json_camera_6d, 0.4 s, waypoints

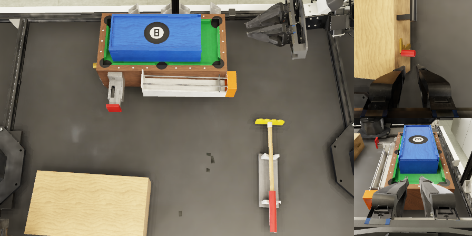R 157 -187 680, -98 6 21, 1 -95 33, 16. L -295 260 661, 41 6 91, -6 100 -4, 15. Camera 782, -1 -33 -95
{"right": {"position": [0.157, -0.187, 0.680], "rotation": [-0.217, -0.320, -0.922, 0.008, -0.945, 0.326], "gripper": 0.016}, "left": {"position": [-0.295, 0.260, 0.661], "rotation": [0.909, 0.039, -0.414, -0.062, 0.997, -0.040], "gripper": 0.015}}

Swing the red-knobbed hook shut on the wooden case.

{"right": {"position": [0.157, -0.187, 0.680], "rotation": [-0.218, -0.320, -0.922, 0.009, -0.945, 0.326], "gripper": 0.018}, "left": {"position": [-0.320, 0.251, 0.613], "rotation": [0.912, 0.043, -0.407, -0.064, 0.997, -0.038], "gripper": 0.016}}
